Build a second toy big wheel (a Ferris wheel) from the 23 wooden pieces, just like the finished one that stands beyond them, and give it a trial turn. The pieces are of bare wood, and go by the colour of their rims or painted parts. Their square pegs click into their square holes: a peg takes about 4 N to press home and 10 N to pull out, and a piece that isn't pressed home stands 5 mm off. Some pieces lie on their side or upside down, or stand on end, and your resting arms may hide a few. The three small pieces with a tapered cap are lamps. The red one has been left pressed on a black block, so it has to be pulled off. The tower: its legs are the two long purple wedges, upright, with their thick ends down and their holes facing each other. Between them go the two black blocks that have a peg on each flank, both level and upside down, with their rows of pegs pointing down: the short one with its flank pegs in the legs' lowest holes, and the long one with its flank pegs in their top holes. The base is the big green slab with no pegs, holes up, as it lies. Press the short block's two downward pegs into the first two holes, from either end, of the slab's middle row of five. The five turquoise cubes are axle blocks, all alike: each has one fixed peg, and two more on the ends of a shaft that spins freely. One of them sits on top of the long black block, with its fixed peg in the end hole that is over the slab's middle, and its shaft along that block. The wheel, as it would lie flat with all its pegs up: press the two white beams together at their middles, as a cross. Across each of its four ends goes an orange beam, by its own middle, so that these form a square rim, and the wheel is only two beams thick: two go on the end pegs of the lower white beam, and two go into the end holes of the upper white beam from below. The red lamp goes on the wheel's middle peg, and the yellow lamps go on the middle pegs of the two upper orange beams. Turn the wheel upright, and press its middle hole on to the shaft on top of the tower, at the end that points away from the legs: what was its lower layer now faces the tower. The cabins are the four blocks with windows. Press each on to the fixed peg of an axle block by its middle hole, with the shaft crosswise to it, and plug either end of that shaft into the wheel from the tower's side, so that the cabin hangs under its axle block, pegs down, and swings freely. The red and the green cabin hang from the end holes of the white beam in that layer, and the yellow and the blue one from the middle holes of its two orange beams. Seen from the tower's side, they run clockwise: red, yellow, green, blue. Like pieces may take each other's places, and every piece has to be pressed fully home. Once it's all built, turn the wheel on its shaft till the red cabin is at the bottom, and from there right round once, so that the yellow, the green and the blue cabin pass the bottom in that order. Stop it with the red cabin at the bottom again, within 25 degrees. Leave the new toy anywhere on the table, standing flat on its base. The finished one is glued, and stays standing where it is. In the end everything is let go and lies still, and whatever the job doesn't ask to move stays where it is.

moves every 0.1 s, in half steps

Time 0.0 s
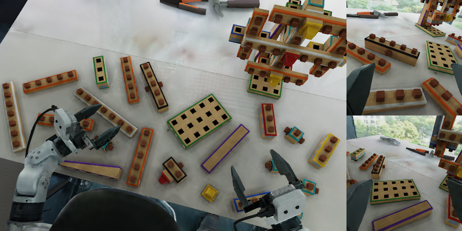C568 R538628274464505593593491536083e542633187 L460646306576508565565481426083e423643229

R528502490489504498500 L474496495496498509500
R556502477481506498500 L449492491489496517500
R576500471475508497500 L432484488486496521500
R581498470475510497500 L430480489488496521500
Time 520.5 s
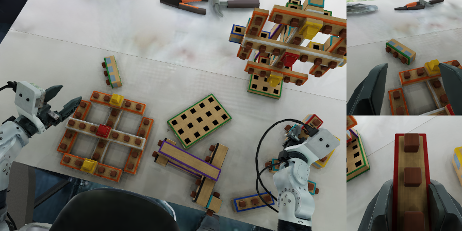C568 R583660301550544575573526437031e553638221 L438636317550530581585498448056e412632235

R493508506
R493508506485498499490
R493508506469498499490
R491510504459498499490
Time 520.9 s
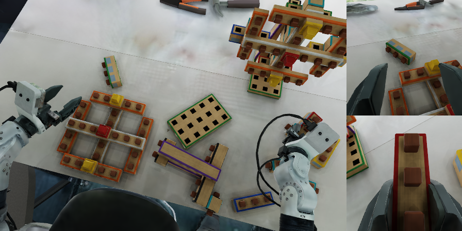C568 R583660302550550571573519435031e554636224 L438636317550530581585498448056e412632235

R492510500455500500490
R494512499455500500490
R495512497455498500490
R496512493469498501490
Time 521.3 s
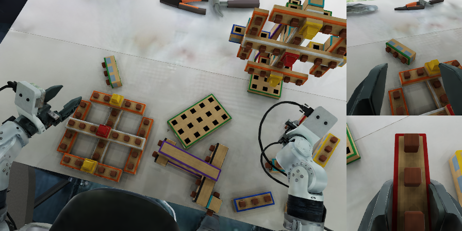C568 R583660303550565557573503432031e556632232 L438636317550530581585498448056e412632235

R496512491482498500490
R495508495492498500490
hold
hold
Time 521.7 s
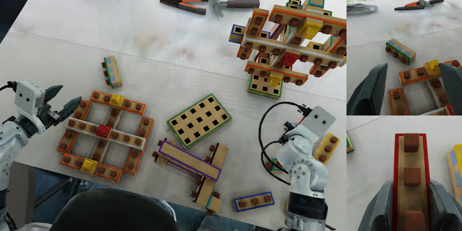C568 R583661302550568554573500432031e556631233 L438636317550530581585498448056e412632235

hold
hold
hold
R500504498
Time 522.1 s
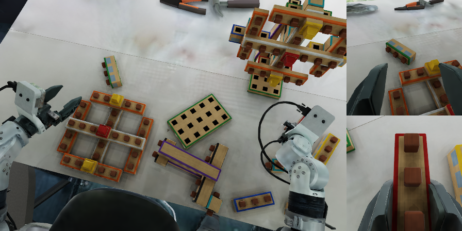C568 R582661302550568554574499433031e556631233 L438636317550530581585498448056e412632235

R499510496498500502490
R498516492497500503490
R496524491495498503490
R493534487491498504490
R492542483487498505490
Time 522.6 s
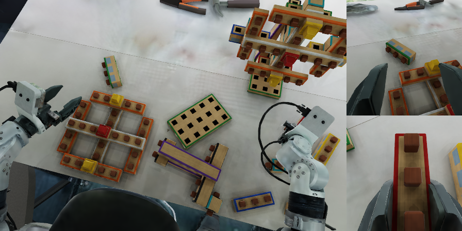C568 R582662302549569554574500433031e556631233 L438636317550530581585498448056e412632235

R490542484486498503490
R490538484488498503490
R490534484489496505490
R494516491496498501490
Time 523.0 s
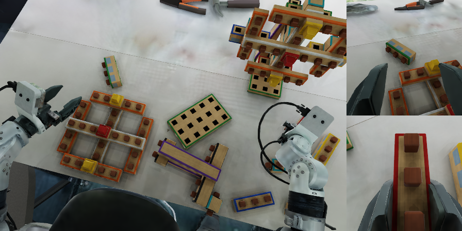C568 R582663302549569554574499433031e556631233 L438636317550530581585498448056e412632235

R500500498502500500490
hold
R499504496
R499504496
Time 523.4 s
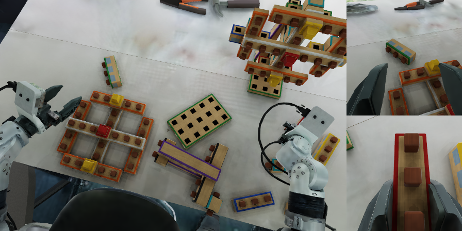C568 R583663302549568554574500433031e557631233 L438636317550530581585498448056e412632235

R497506497
R498506498
R498506498
R500506498
R500504498
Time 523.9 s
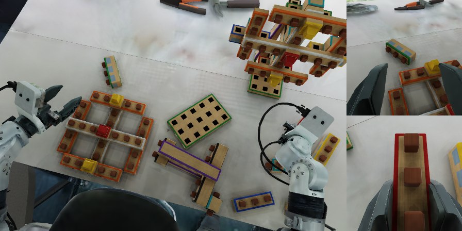C568 R583663302549568554574499433031e556631233 L438636317550530581585498448056e412632235

R500504498
R500504498
R500504498
R500504498
R500504498500500500525
R500502498500500500525
R500494500500500500520
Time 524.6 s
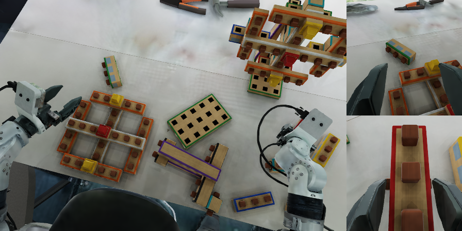C568 R582664301549569553574499433053e556631232 L438636317550530581585498448056e412632235

R501478506
R504444501505500497500
R509414494511498495500
R522400471520496489500
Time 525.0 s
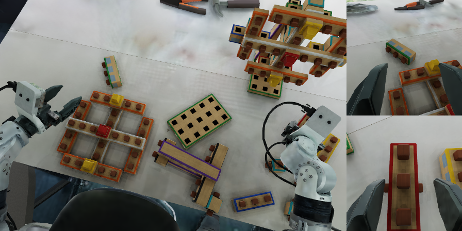C568 R584656299551567554574499433055e558629230 L438636317550530581585498448056e412632235

R532404450529494483500
R533454446520494489500
R525492457514492497500
R525518464506494501500
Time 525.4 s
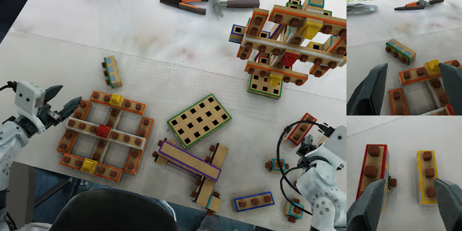C568 R589653288551562560576500435055e561628218 L438636317550530581585498448056e412632235

R522508479
R516506488503500497500
R514512489500500498500
R517520484498500500500
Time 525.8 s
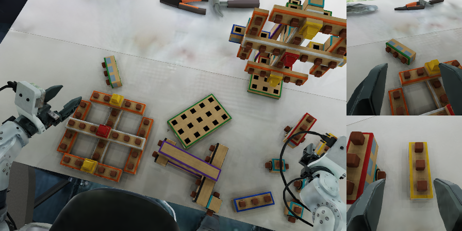C568 R591657285550562561577500437055e560629214 L438636317550530581585498448056e412632235

R513520487496500501500
R512514489
R510510492
R510508492500500500500
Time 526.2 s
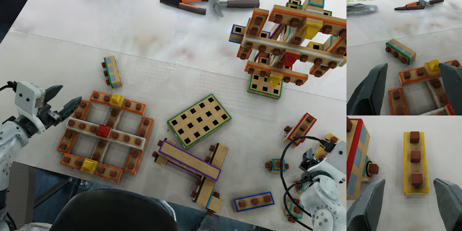C568 R592660283549564560578500437055e560629213 L438636317550530581585498448056e412632235

R510510492
R510510492498502500500
R511506493
R507502496
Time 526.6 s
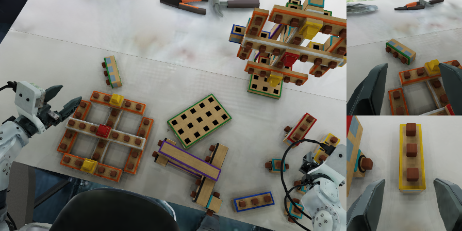C568 R593663282548565559578499437055e560629212 L438636317550530581585498448056e412632235

R506498499
R506498499
R506496499
R506496499
R506496499
R504496499
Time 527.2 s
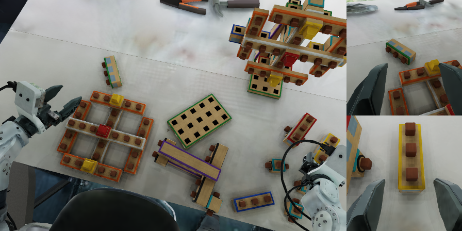C568 R593663282548565559578499437055e560629212 L438636317550530581585498448056e412632235

R504496499
R504496499
hold
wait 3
R510510516
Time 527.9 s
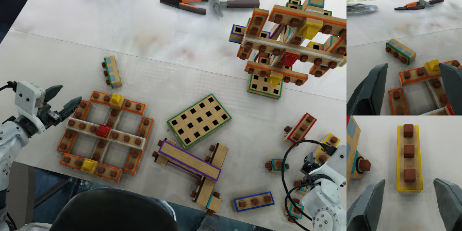C568 R594663282549564559577500436055e560629212 L438636317550530581585498448056e412632235

R519518531
R518520527
R512526518
R510526516
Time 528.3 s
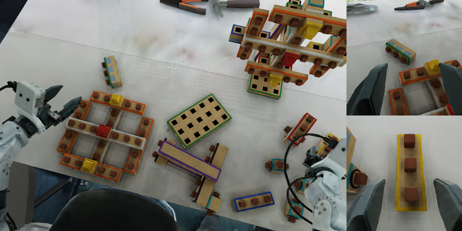C568 R597665286549564559577499436055e561629217 L438636317550530581585498448056e412632235

R510522518
R507518511
R502516510
R501516512
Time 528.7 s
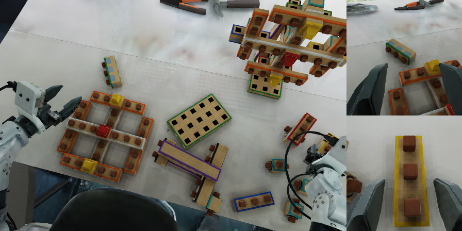C568 R599668288549564559577499436055e560629220 L438636317550530581585498448056e412632235

R503516514
R503516514
R503514514
R500512510
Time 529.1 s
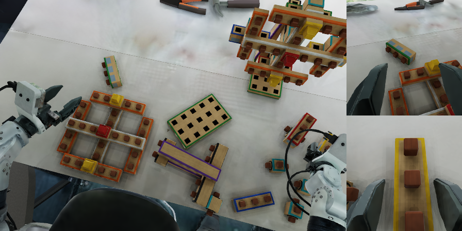C568 R600669290549564559577499436055e560629223 L438636317550530581585498448056e412632235

R497508505
R493504506498498502460
R493502506500498502460
R493504506500498502460
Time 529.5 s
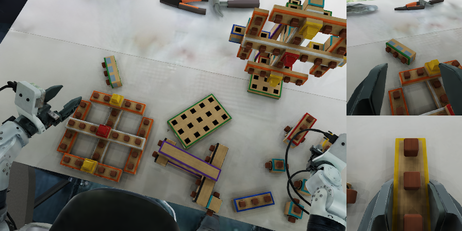C568 R601670290550564559577499436032e560629223 L438636317550530581585498448056e412632235

R493504504498498502469
R493504504498498502469
R494504501498498500469
R496504501
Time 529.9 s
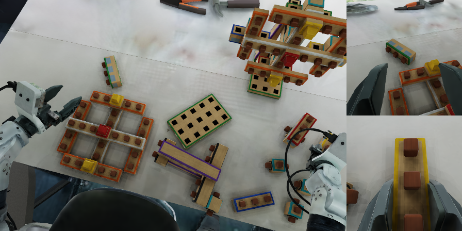C568 R600670291549564559577499436032e560629224 L438636317550530581585498448056e412632235

R496504501
R496504501
R496502501
R498502498
R498502498
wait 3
R493474497502498502490
R487446495506494501490
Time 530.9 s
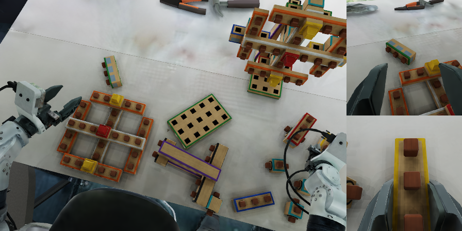C568 R598669290547566559579499438031e560629222 L438636317550530581585498448056e412632235

R467426491518486500490
R453410492532480497490
R439404495539474500490
R436396500543472499490
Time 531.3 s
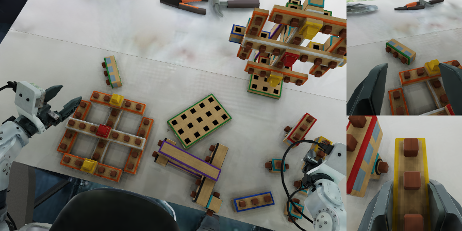C568 R590662285539561569584506447031e561628211 L438636317550530581585498448056e412632235

R436404500541470499490
R436414496539470500490
R455434500531480499490
R450450497525478501490
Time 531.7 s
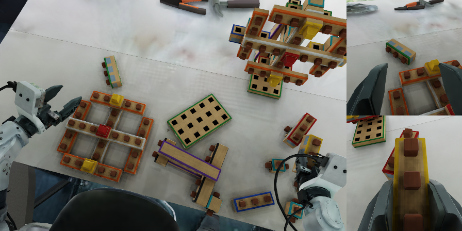C568 R577651283523547585593517466031e558627200 L438636317550530581585498448056e412632235

R440464489519474504490
R448474487515478503490
R453480490513480503490
R455488490511480502490
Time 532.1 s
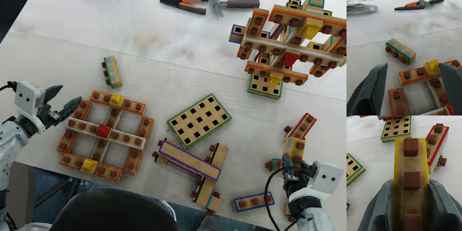C568 R567650280507543590595523481031e555626194 L438636317550530581585498448056e412632235

R458494487509480502490
R465494491508484500490
R483494496506492501490
R489500498504494499490
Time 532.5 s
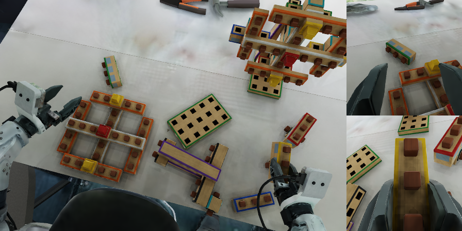C568 R560650278497541591596526491031e554626192 L438636317550530581585498448056e412632235

R493506497
R495508497504498499490
R497508497504498499490
R498506498
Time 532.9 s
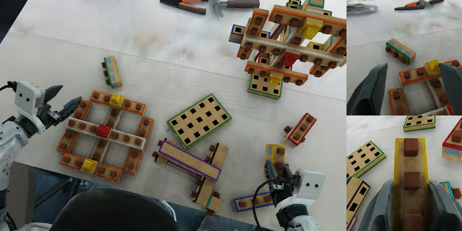C568 R558652278494540591596527494031e553627191 L438636317550530581585498448056e412632235

R500508498504498499490
R500508498
R502506498502500498490
R504500499
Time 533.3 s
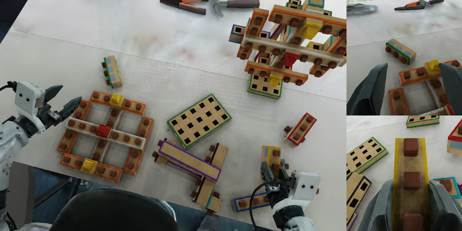C568 R556655277492540591596528496031e552628191 L438636317550530581585498448056e412632235

R508496498
R508494500
R508494500
R508494500
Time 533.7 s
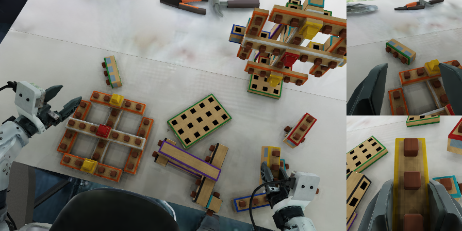C568 R556655277492540591596528496031e552628191 L438636317550530581585498448056e412632235

R508494500
R506496501
R504496501
hold
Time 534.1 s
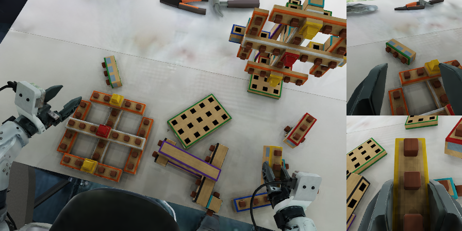C568 R557654277493540592596527496031e552627191 L438636317550530581585498448056e412632235

hold
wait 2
R517504502498498502490
R531506503
R538506506
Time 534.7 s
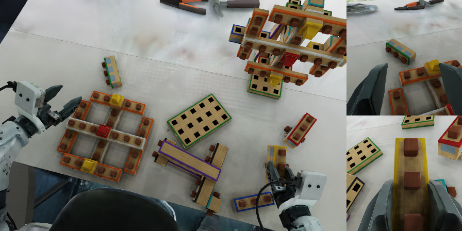C568 R560655277492540591596526496031e553627192 L438636317550530581585498448056e412632235

R531504503499498504490
R526504505
R521504503
R517504502
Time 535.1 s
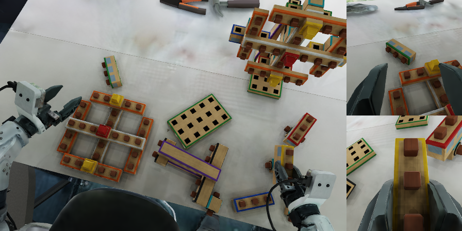C568 R565656278491541591596528497031e555627194 L438636317550530581585498448056e412632235

R515506503498500500490
R515506503
R515506503
R509506502
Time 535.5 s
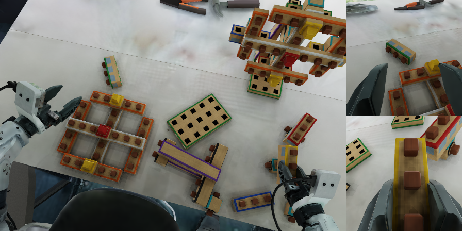C568 R568657278491542590596528496031e556627195 L438636317550530581585498448056e412632235

R504502501
hold
hold
hold
R500504502500498500490
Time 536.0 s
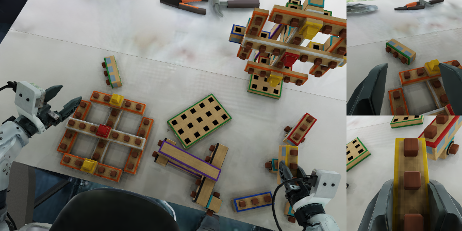C568 R568657278491542590596528496031e556627195 L438636317550530581585498448056e412632235

R500510502
R498514502
R498514502
R495510503
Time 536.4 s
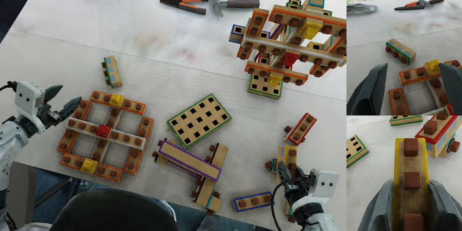C568 R568659278491542590596528497031e556627196 L438636317550530581585498448056e412632235

R495506505
R492504508
R490504508
R491506504
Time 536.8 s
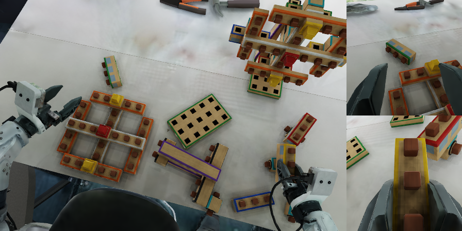C568 R568659279491541591596527497031e556628197 L438636317550530581585498448056e412632235

R492506502
R492508502488498492490
R492508502476498483490
R490508502468498476490
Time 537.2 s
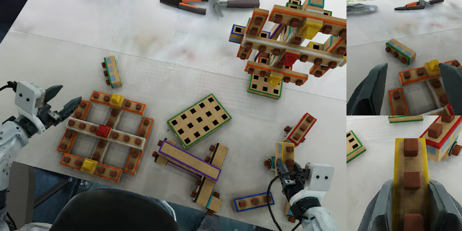C568 R567659280494548587598519496031e557626198 L438636317550530581585498448056e412632235

R490508500466500477490
R489510498466502477490
R489510498466500477490
R493510495477500487490
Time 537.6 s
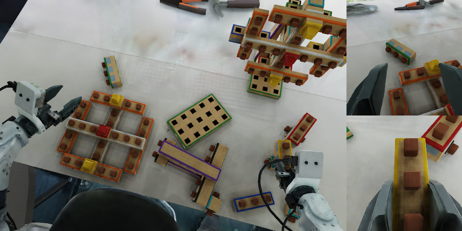C568 R567659281503564577600503494031e561622202 L438636317550530581585498448056e412632235

R496510491487500495490
R498508490
R496508493
R498508492
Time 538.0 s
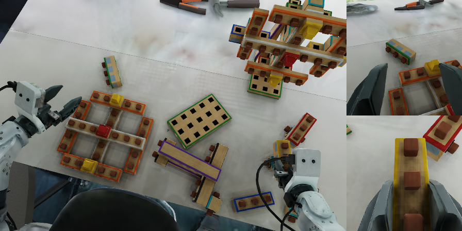C568 R566659281504565576600501494031e562621203 L438636317550530581585498448056e412632235

R499508494
R499508494
R499508494
R499508494
R499506496
R499506496
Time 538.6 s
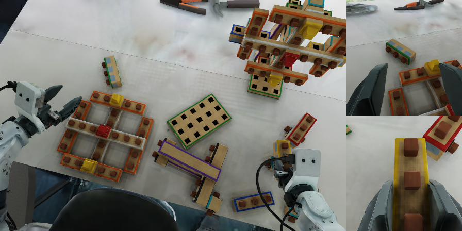C568 R566659281504565576600501494031e562621203 L438636317550530581585498448056e412632235

R499506496
R499506496
R499504496
R500490498
R500474500
R500470502
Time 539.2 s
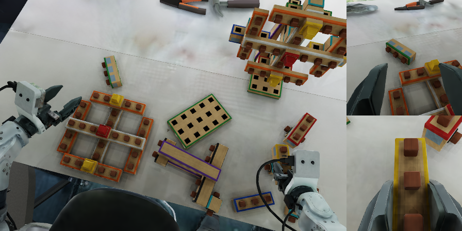C568 R566660278503570571600502494031e562620203 L438636317550530581585498448056e412632235

R503460516512500497490
R507468515517500492490
R513472512522500487490
R523470509530500477490
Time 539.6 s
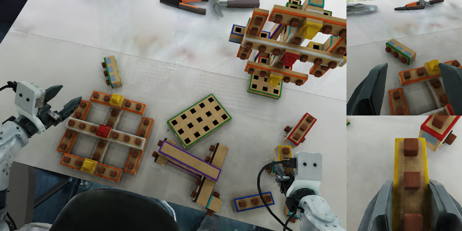C568 R567659277506568573600499493031e562620201 L438636317550530581585498448056e412632235

R526466508535498472490
R521464514530498477490
R520464516528496477490
R518466515528496479490
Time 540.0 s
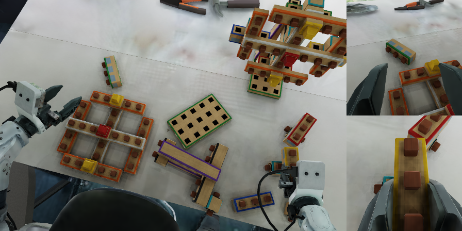C568 R571658276513558580599489493031e559621196 L438636317550530581585498448056e412632235

R518470508528498477490
R514472509522498481490
R514476509521498483490
R512482508521498483490
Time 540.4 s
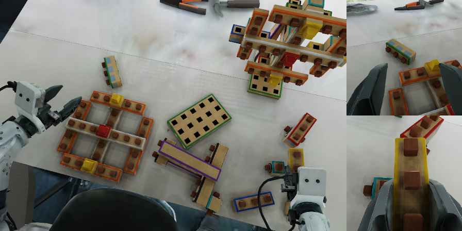C568 R573657276517550585598481491031e557623193 L438636317550530581585498448056e412632235

R511486506521498485490
R506482509516496488490
R502480510512496491490
R498480511509498494490
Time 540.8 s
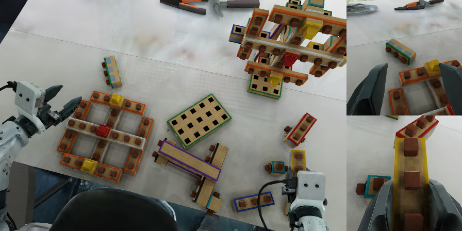C568 R574658275519546587597477491031e555624192 L438636317550530581585498448056e412632235

R498480511509498496490
R498478511509498496490
R498478511509496496490
R498482511507498496490
